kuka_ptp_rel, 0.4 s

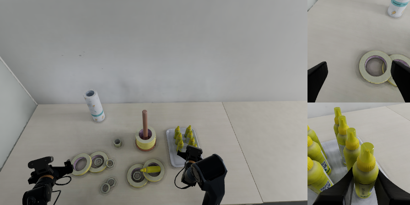R joints 23 103 -14 45 -60 -2, 322 -319 71, 84 -35 -42, -39 -92 0, 30. L joints 17 37 -27 2 37 -1, 204 365 198, 71 26 -66, 31 -95 -4, 99. Camera -92 -54 963, 66 -4 -75, -4 -100 2

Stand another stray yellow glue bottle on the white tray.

R: PTP_REL {A1 -0.31, A2 1.73, A3 0.04, A4 -1.05, A5 -1.27, A6 1.41}
R: GRIP(0.0)
L: GRIP(99.4)
